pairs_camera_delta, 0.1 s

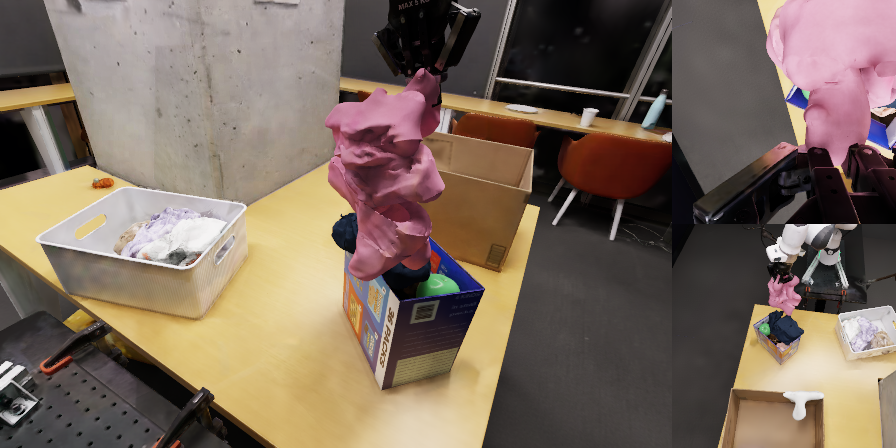R 116 -162 447, 20 88 43, -66 -20 72, 15. Camera 626, 5 -85 -52

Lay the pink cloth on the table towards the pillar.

position x=+2 y=-4 z=-23 rotation rx=-2.0 ry=+1.6 rz=-0.8 grip=-15
